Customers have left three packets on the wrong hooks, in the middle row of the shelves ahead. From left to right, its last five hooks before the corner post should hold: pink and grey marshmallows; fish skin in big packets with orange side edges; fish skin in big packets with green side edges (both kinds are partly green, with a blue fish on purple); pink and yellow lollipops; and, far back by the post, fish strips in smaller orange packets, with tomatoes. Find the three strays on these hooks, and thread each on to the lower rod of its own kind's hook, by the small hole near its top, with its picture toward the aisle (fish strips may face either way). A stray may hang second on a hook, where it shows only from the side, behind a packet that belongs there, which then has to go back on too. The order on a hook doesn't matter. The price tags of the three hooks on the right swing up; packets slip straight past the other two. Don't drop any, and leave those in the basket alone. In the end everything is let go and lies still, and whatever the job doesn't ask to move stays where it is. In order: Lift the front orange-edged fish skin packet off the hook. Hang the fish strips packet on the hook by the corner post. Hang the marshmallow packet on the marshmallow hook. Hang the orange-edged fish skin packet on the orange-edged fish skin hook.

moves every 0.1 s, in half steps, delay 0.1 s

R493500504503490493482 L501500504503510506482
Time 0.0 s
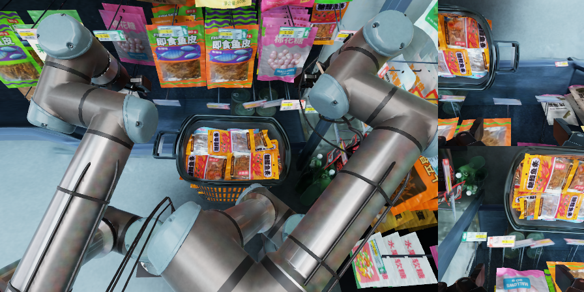C557 R569628388497587549400498497087 L433629385501588548400500501088

R485502507506482489482 L504500507506518511482
R466504515515456473482 L505500517514544528482
R448506525522434457490 L509498525521566543490
R425508533533406439500 L513498534530590559494
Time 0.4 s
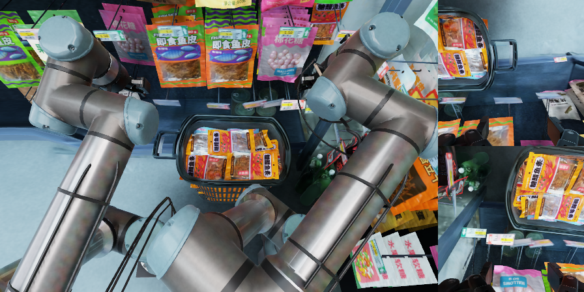C557 R567628389498586551401504490070 L433629386500587550401495509073

R408508541540386425500 L516498542534608571500
R399508544543376418500 L519498547540624580500
R393510546545370416500 L522498549544632587500
R389510546546366411500 L522496551544638591500
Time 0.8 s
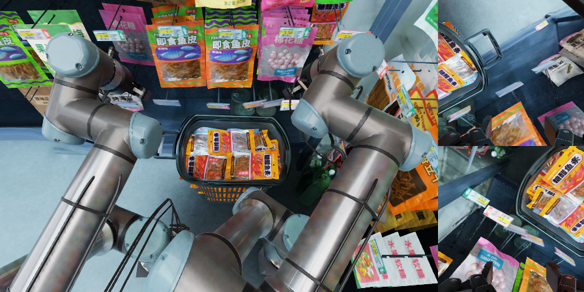C557 R556629394495577564424539448069 L436629392502578562423462551069

R387510547548362411500 L522496551547642593500
R383510547549360409500 L522496551547642595500
R383510547551358406500 L523498553547644595500
R377514549554362404500 L525500556552646600500
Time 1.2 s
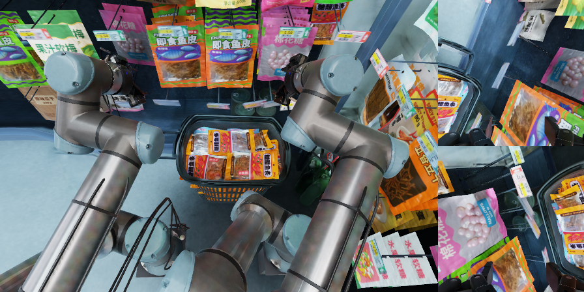C557 R544630399485569571474567430069 L438629396511570570467436569070

R374518551558364403500 L526502560558648607500
R364524555568374399500 L527508566571644614500
R355530559578382399500 L530512571583638620500
R347536561589394401500 L532518579600632625500
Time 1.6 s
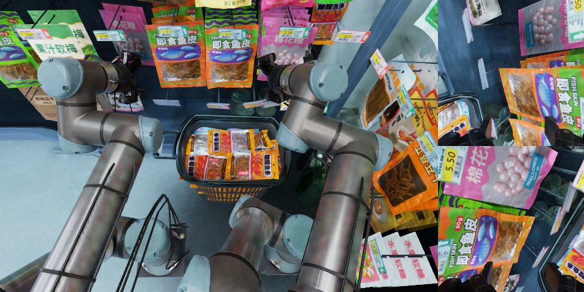C557 R529632406469560574540578453069 L441629402525563573526423558070

R343540561597404403500 L535524585613626629500
R335544563604408406500 L535528587623620629500
R329546564610410405500 L537532586631616627500
R336544559607416412500 L536532579625604618500
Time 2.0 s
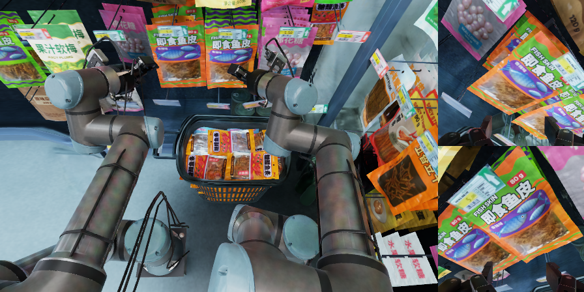C557 R509637415456543579582556515069 L445631412539546580578437499070

R343544553602420417500 L532530569619594607500
R372536542583436433500 L527526554599576587500
R400530530565450448500 L520522541576558567500
R435518521542468467500 L511514524549536543500
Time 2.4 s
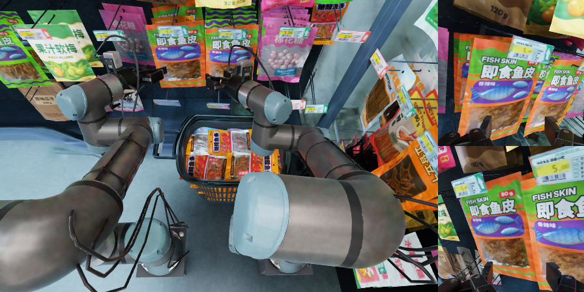C557 R493641421444529578583518553069 L448634420552530580585479453070

R460510512527480480500 L507508515529520525500
R479506506514490489500 L502504508515510513500
R488502502507494495500 L501502504507506505500
R494500501
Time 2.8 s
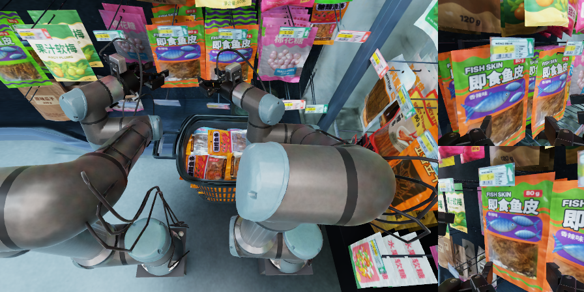C557 R487643423439524576578501563069 L449635422558525578581499441070

R496500501
hold
hold
hold
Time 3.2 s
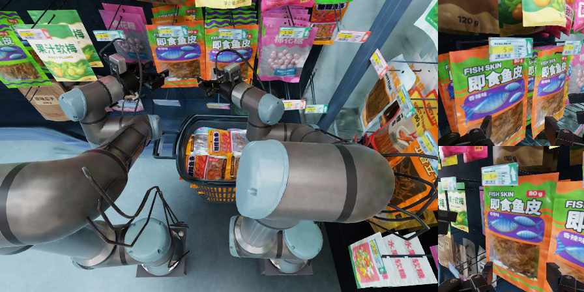C557 R486643423438524575577500563069 L449635422558524577580500440070

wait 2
L504504522
L508508543
L515514585
L522522620
L523522628
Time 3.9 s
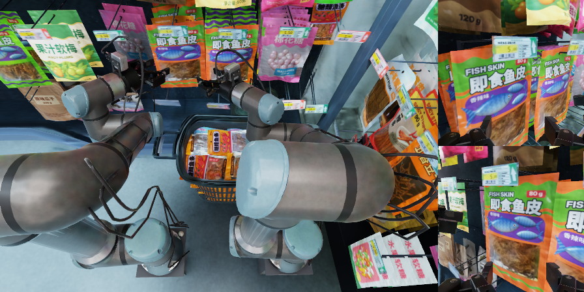C557 R486643423438524575577500563069 L450636427558524578580500440070

L523520626
L519516606
L515510587
L512506573
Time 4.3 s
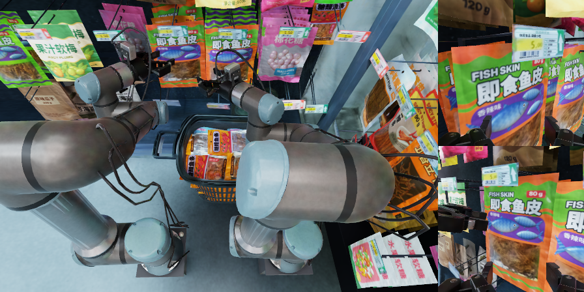C557 R486643423438524575577500563069 L452639443558524578580499440070

L510504563
L508502553
L509502545
L502502520
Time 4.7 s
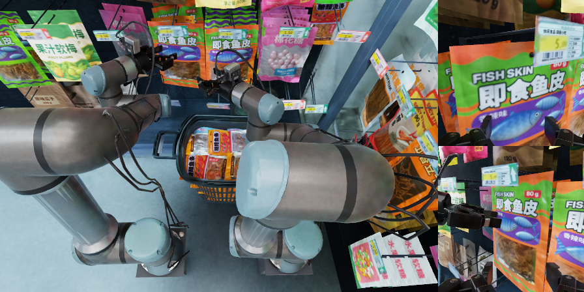C557 R486643423438524575577500563069 L453639450558524578580500440070

L493502497
L476502462
L460502432
L427506400
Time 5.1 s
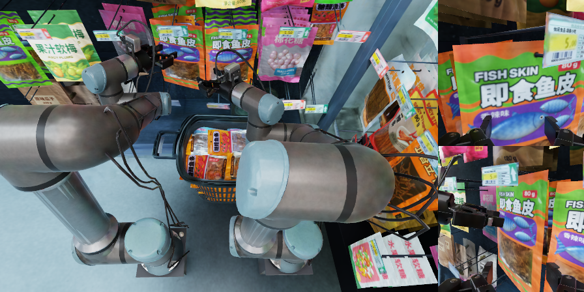C557 R486643423438524575577500563069 L452639450558524578580499440070

L402510377497500496500
L376518359
L360522348495500493500
L351526344495502493500
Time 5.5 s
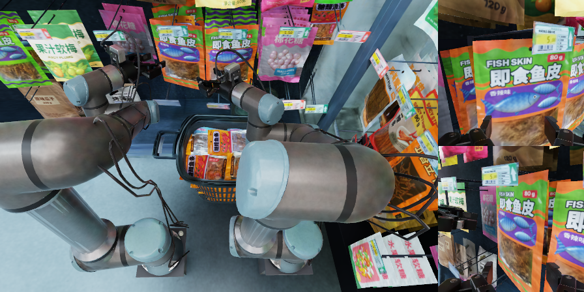C557 R486643423438524575577500563069 L442640437558524577580498440070

L346526341495502493500
L367522361496502493500
L389518381497500494500
L425512419
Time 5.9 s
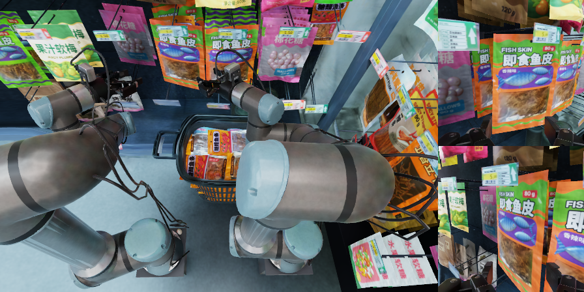C557 R486643423438524575577500563069 L424643419560525576580495440070

L455506448
L476504472
L489502486
L496500493
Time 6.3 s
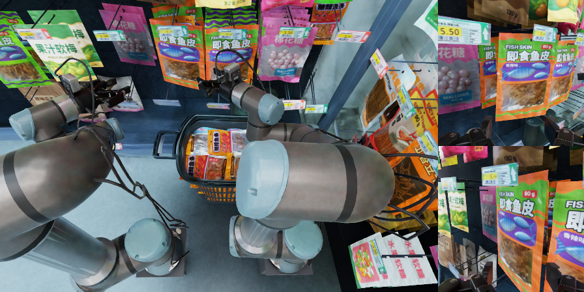C557 R486643423439524575577500563069 L416644411560524576580493440070

L499500496
hold
hold
hold
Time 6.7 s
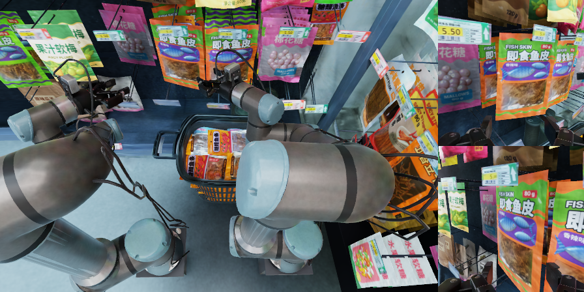C557 R486643423439524575577500563069 L416644411560524576580493440070

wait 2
R483518516500498502500
R467538531502494502500
R449556553505490503500
R437572572505488505500
R453560581505490503500
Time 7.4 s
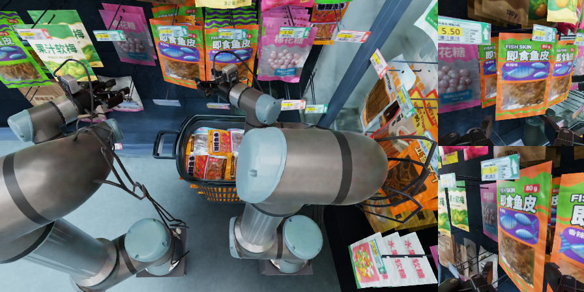C557 R484647427437523574576500565069 L416644411560524576580493440070

R472544587505492503500
R488526584502494502500
R498512582
R486504564500492500500
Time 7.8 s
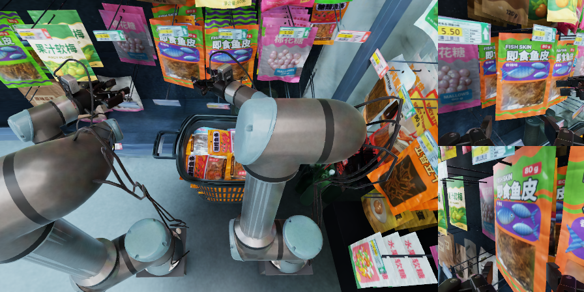C557 R479653438434521572574500568069 L416644411560524576580493440070

R473502550500490500500
R461500530498484502475
R454500515496478503475
R460500496489468508475
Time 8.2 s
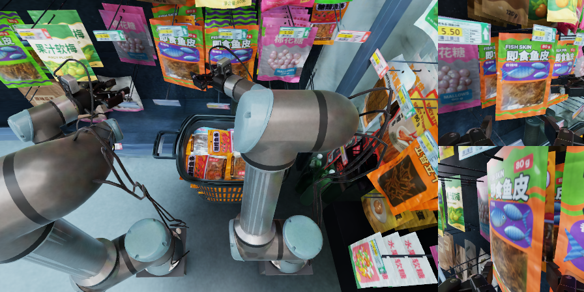C557 R477653443431521570571500570069 L416644411560524576580493440070

R470498481484458513490
R472498481482458514484
R475498487484462513494
R473496495490474510460
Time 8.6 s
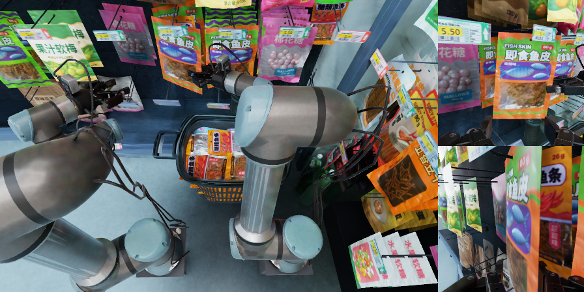C557 R473654442421521557560507580044 L416644411560524576580493440070

R473496505493484505460
R479496506496492503462
R483498505498496502463
R488498502498498500478
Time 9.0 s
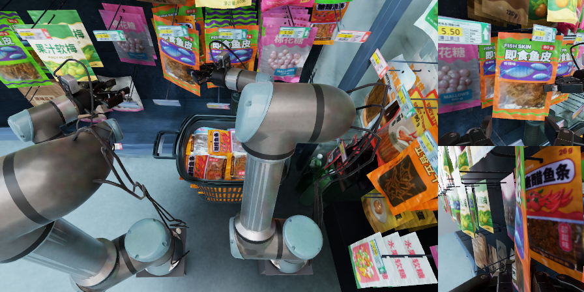C557 R470653442416521550553512584014 L416644411560524576580493440070

R492498502500498500493
R496498501
hold
hold
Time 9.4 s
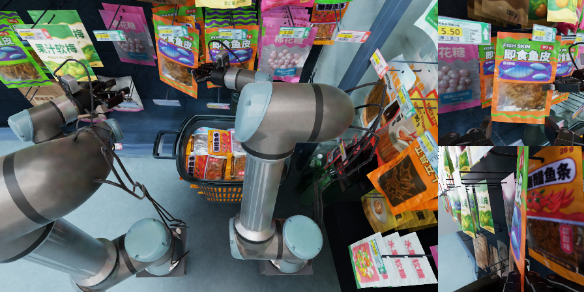C557 R469653443415521549552512585003 L416644411560524576580493440070

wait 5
R502500489
R502500481
R503498465
R504496450
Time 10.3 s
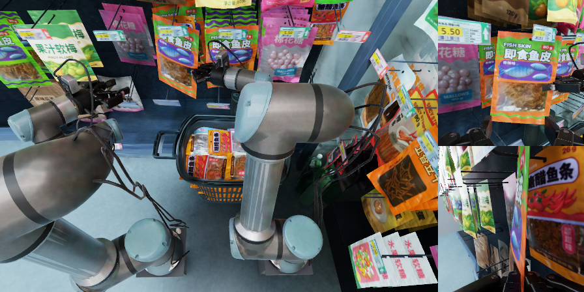C557 R469653441415521548551512585003 L416644411560524576580493440070

R504494450
R505492452
R506492458
R505490462
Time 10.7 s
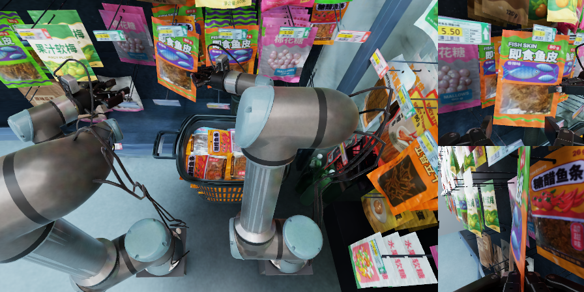C557 R469652435415521548551512585003 L416644411560524576580493440070

R505488462
R505488462
R503490465
R504492467
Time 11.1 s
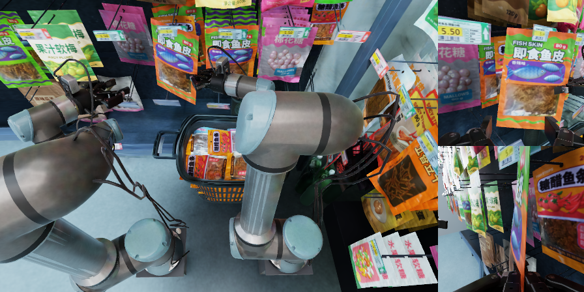C557 R469651430415521548551512585003 L416644411560524576580493440070

R505496452
R506498436
R507504411
R507508393
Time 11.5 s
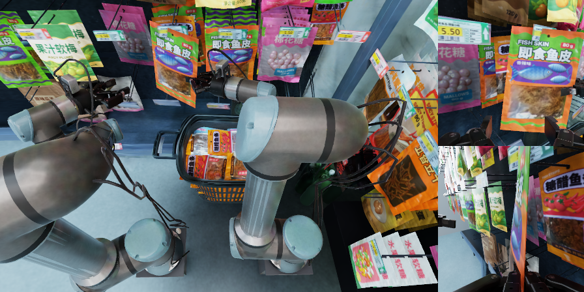C557 R469650425415521548551512585003 L416644411560524576580493440070

R531510386500506498497 L514502507
R554510383497512496497 L525502513
R597504401497522494497 L562506535503502504500
R633498419496530491497 L596510550505502505500
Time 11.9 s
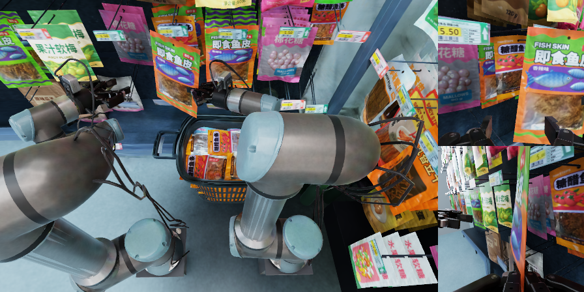C557 R473651411416522551554512584003 L418644412560524577580494440070

R661494436496536489497 L621512566505502507500
R679490446496540489497 L639512575508500509500
R686490453495540487497 L623510565505500507500
R689490457495542487497 L604508553505500505500
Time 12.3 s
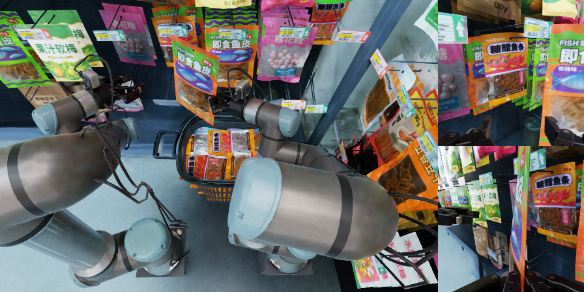C557 R493649403426526562566510575003 L432646420559524577579498439070

R658492465498536488497 L570506535
R627496471498528492497 L543504522
R584500479499520494497 L523504512
R550502486500512498497 L511502506
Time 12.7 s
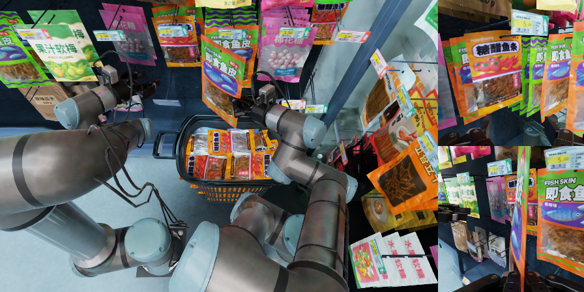C557 R511648399437530571576507565003 L440646424559524577580500439070

R527502493500506498497 L507502503
R514502497 L504502501
R508502498
R504502499
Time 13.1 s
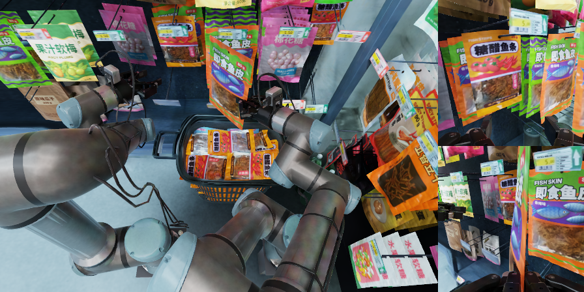C557 R514648398438531573577507563003 L441647424559524577579500439070

hold
hold
hold
hold
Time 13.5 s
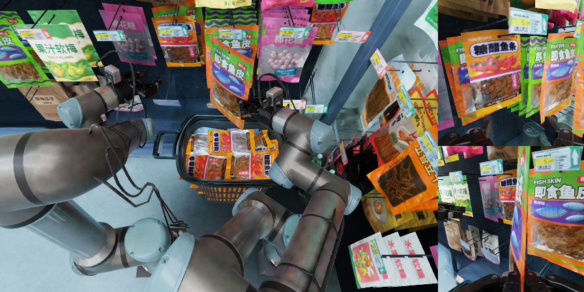C557 R515648398439531573578507563003 L441647424559524577579500439070

hold
L503506528
L509512555502502500500
L515520597
L521526628504504497500
L524530654504506497500
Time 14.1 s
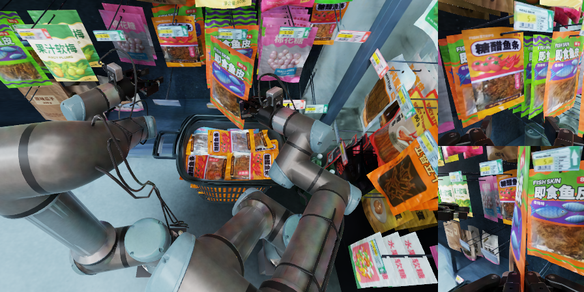C557 R515648398439531573578507563003 L442648430559524577579500439070

L527534670506506497500
L525530660504504497500
L522524644
L518516623
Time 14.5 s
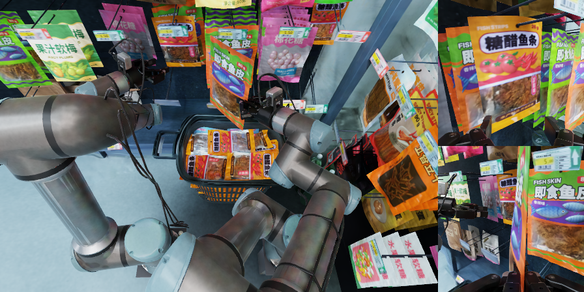C557 R515648398439531573578507563003 L445652451562522576578500437070

L515508605
L519504584502504500500
L523502567
L535500542500510500500
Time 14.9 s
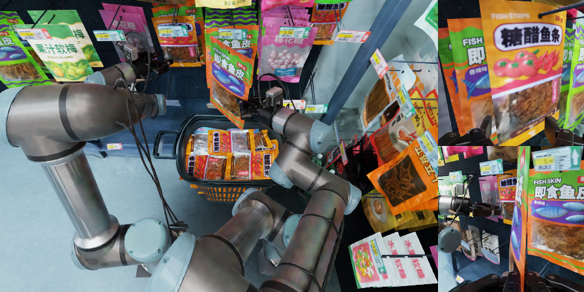C557 R515648398439531573578507563003 L447653463562521576577500437070

L543500522500512500500
L545500501498520498475
L544498487495524497475
L530498468490536492475
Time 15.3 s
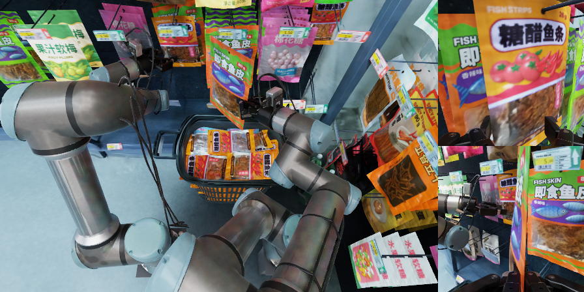C557 R515648398439531573578507563003 L451653466566521572574499433070

L519498453485544487490
L513498455485544487464
L510496459485540487477
L516496477490528490460
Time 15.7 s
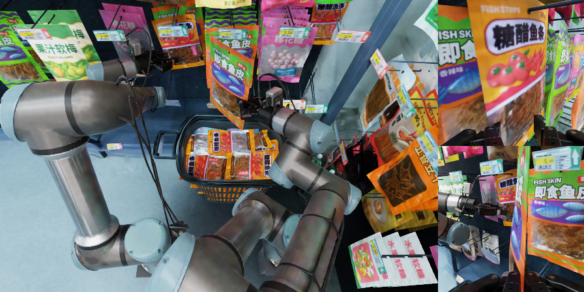C557 R515648398439531573578507563003 L455654461577522560562493422044

L519494492493518493460
L516496499497510496467
L513496504498504498478
L509498502500502500490
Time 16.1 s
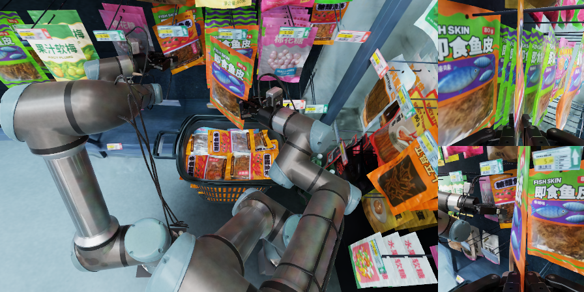C557 R515648398439531573578507563003 L457653459583521551554488417005

L505498503500502500495
L502498502500502500495
L502498502500500500495
hold
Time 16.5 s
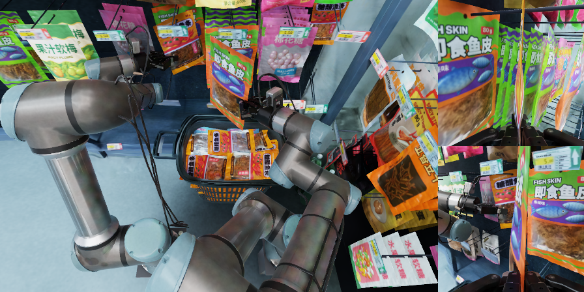C557 R515648398439531573578507563003 L457653459584521551554488417004

hold
hold
hold
hold
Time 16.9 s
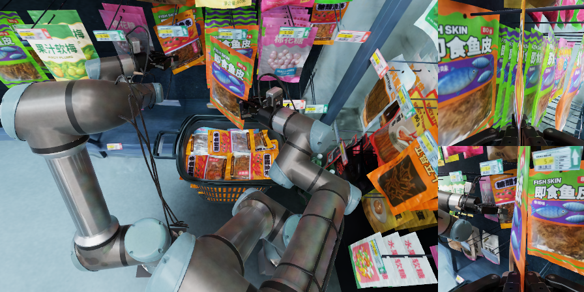C557 R515648398439531573578507563003 L457653459584521551554488417004

hold
L500498490
L498496480
L499496464
L498496449
L499496441
L499496435
